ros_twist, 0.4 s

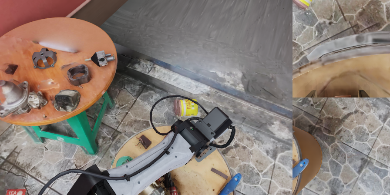R 274 -360 292, 45 0 -90, -1 -100 0, 98. L 390 -145 18, 41 -22 -88, -78 -59 -21, 31. Camera 100 18 705, 55 -1 -83, -2 -100 0

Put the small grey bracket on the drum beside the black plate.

right_twist: {linear: {x: 0.000, y: 0.000, z: 0.000}, angular: {x: 0.00, y: 0.00, z: 0.00}}
right_gripper: {position: 0.098}
left_twist: {linear: {x: -0.004, y: 0.003, z: 0.010}, angular: {x: -0.01, y: 0.00, z: 0.01}}
left_gripper: {position: 0.032}
